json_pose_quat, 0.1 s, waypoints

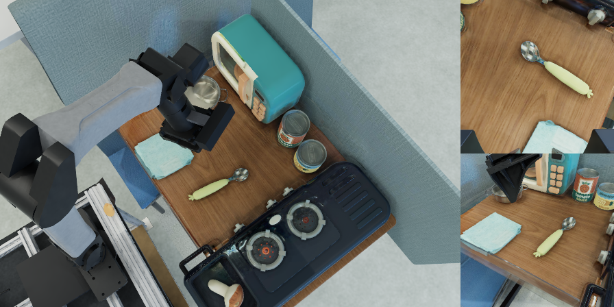R 313 74 93, 12 -38 -92, -91 -41 5, 35. Camera 226 -214 889, 17 24 -95, 81 -59 0
{"arm": {"position": [0.313, 0.074, 0.093], "rotation": [0.131, 0.824, -0.529, 0.154], "gripper": 0.035}}

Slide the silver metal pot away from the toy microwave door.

{"arm": {"position": [0.330, 0.109, 0.098], "rotation": [0.123, 0.811, -0.545, 0.171]}}
